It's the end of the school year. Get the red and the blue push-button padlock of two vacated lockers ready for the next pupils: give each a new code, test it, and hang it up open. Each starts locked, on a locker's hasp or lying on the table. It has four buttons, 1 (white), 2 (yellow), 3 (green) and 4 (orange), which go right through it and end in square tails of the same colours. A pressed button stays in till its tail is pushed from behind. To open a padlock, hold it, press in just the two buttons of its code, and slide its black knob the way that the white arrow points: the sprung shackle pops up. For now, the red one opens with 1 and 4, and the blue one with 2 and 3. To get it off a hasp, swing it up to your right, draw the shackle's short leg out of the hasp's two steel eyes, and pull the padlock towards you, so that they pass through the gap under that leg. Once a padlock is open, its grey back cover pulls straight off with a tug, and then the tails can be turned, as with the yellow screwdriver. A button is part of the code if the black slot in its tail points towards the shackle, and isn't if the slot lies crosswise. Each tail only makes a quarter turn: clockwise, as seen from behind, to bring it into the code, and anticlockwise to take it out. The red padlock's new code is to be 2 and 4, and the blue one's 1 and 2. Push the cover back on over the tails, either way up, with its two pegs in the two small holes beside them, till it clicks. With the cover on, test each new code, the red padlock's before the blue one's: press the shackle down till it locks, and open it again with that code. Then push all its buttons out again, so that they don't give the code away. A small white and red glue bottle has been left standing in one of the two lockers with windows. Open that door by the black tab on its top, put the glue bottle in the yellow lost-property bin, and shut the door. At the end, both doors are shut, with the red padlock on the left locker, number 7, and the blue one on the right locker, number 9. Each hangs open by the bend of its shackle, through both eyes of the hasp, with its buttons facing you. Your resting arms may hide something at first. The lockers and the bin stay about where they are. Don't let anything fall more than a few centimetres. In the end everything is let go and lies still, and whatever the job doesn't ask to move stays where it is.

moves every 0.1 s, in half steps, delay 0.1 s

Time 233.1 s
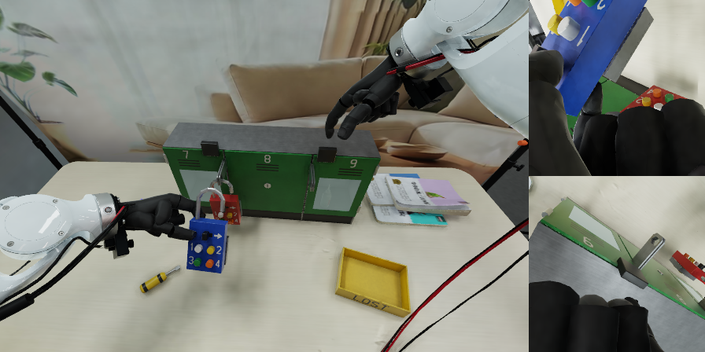C544 R541565339460577450497445417093e589541266 L464595309593525472507562578021e383565220

R507546501
R501526493
R500510484
R498500483
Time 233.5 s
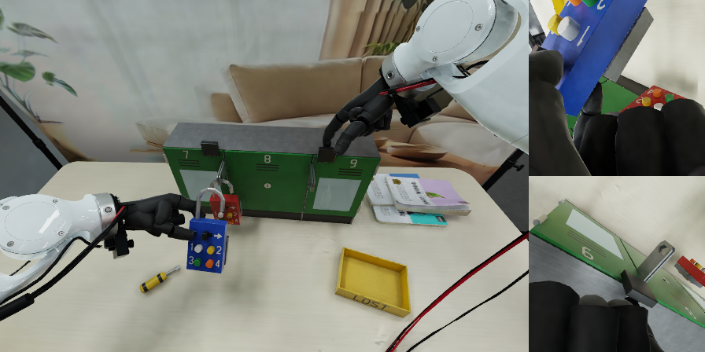C544 R542571338460577450497445417093e592541263 L464595309593525472507562578021e383565220

R497500482e521486487
R500500459e540486471
R509500435
R508502431
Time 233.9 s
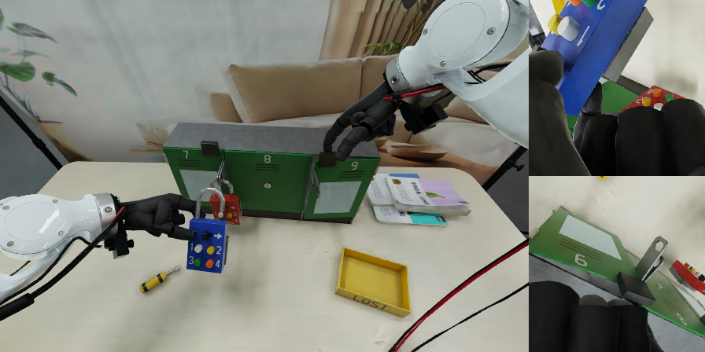C544 R542571332460577451496445417093e597540259 L464595309593525472507562578021e383565220

R515502432
R523500431
R524500442e545484449
R530500447e545480446
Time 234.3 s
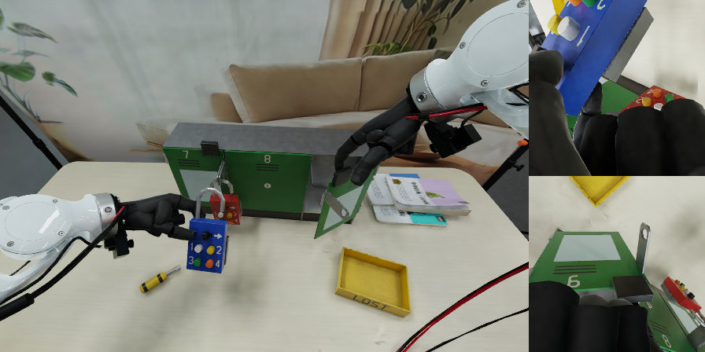C544 R545571319460577450497445417093e607540249 L464595309593525472507562578021e383565220

R543500445
R536502460
R539502465
R550500461
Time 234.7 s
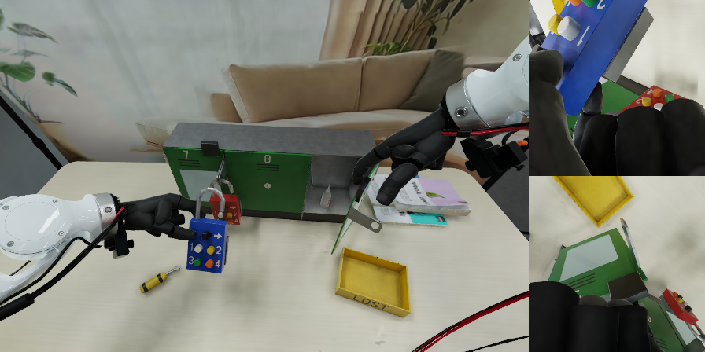C544 R552571309460577450497445417093e614536239 L464595309593525472507562578021e383565220

R562500463
R560500472
R555500481
R550500487
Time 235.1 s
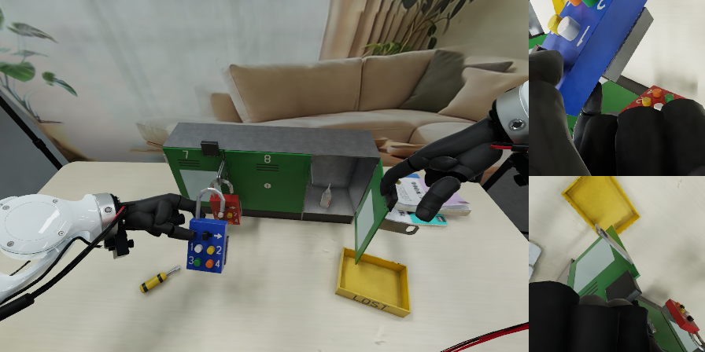C544 R563571303461577450497445417093e619533229 L464595309593525472507562578021e383565220

R532500493
R527500496
R525500498
R527500499
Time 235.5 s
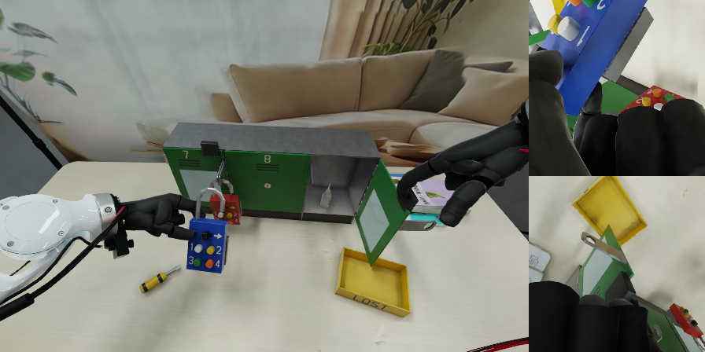C544 R569571302461577450497445417093e620532224 L464595309593525472507562578021e383565220

R518500500
R516500500
R516500500
R517500501
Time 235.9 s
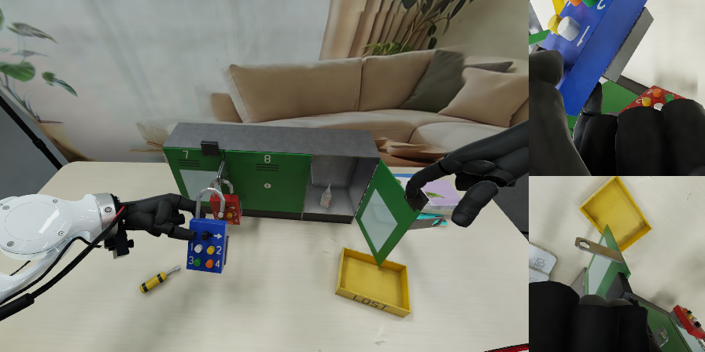C544 R574571302461577450497445417093e621531223 L464595309593525472507562578021e383565220

R517500501
R514498501
R507498501
hold
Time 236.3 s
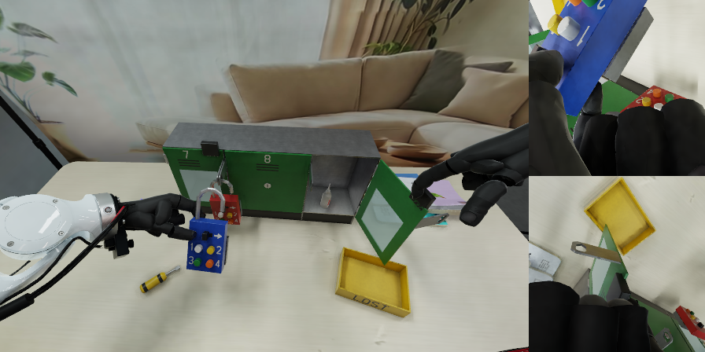C544 R576571302461577450497445417093e621531222 L464595309593525472507562578021e383565220

hold
hold
R473508504509512502500
R446516509517524504500
R456518500512514502500
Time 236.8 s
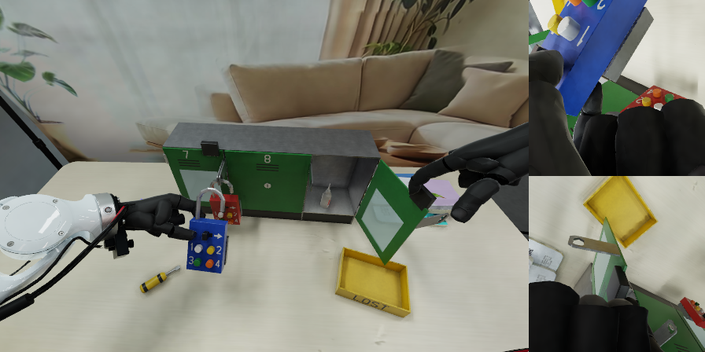C544 R573572304456579458491449414093e621530221 L464595309593525472507562578021e383565220

R455522502510512503494
R443524513517522504494
R456520503512514502500
R458524504512512505500
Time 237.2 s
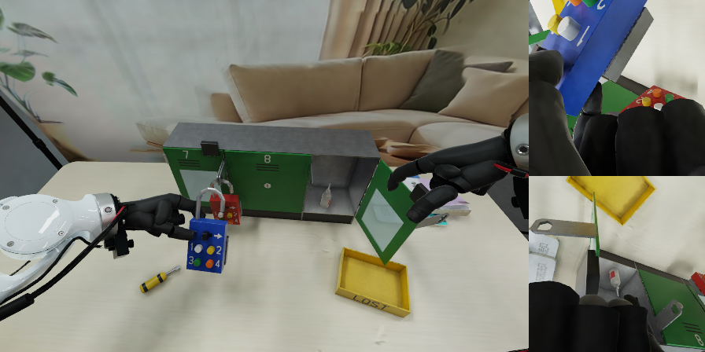C544 R563576306449581472481458411089e622530218 L464595309593525472507562578021e383565220

R449530518519520508500
R461526504510512503500
R461528507512510505493
R454532524521518509493
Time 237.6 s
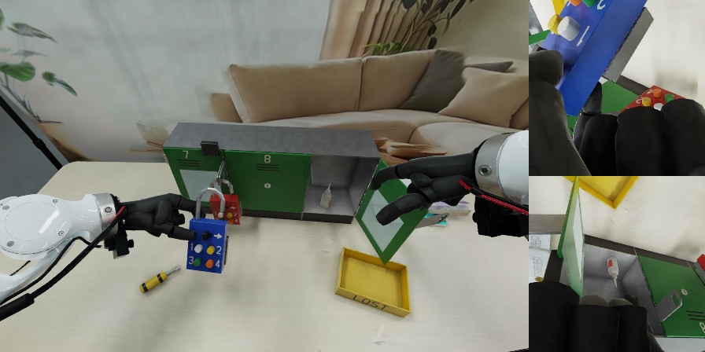C544 R556580309444582488471467410087e622532219 L464595309593525472507562578021e383565220

R448546522521520512495
R451548525523520513500
R457552524523520513500
R461556525520520514500
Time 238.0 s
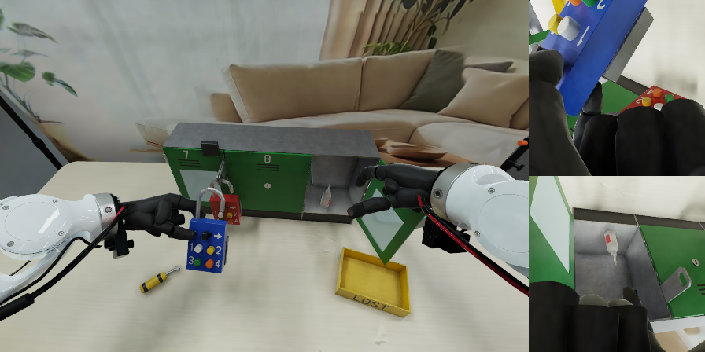C544 R547587317437576513459482411079e620538222 L464595309593525472507562578021e383565220

R470558527519520515493
R477558531520520517493
R486562530519522515495
R490562531519524515500
